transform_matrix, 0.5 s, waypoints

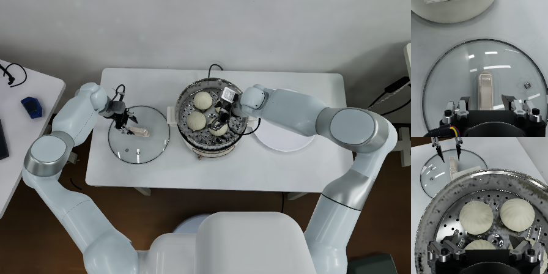R 536 13 225, 17 47 -87, 94 -34 0, 90. L 536 347 82, -5 -30 -95, -98 17 0, 55. Camera 76 22 1345, 32 1 -95, 2 -100 -1
right matrix: 0.296 0.941 0.167 0.536 0.816 -0.340 0.468 0.013 0.496 -0.002 -0.868 0.225; gripper: 0.090
left matrix: -0.166 -0.985 -0.051 0.536 -0.938 0.174 -0.301 0.347 0.305 -0.002 -0.952 0.082; gripper: 0.055

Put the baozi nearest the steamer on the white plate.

right matrix: 0.227 0.965 0.132 0.534 0.835 -0.263 0.484 0.043 0.501 0.000 -0.865 0.215
left matrix: -0.165 -0.985 -0.052 0.536 -0.939 0.173 -0.298 0.357 0.302 0.000 -0.953 0.108
